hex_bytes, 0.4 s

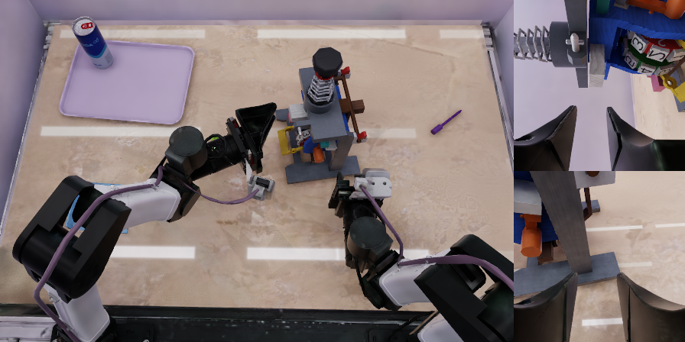R 176 831 317, 5 13 99, 100 2 -5, 41. L 12 740 408, 91 3 41, -1 100 -6, 30. Camera 907, -2 93 37, 100 2 0

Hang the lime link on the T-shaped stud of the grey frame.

96D9F68846397CB89981F79D75B79072D6C6659A98
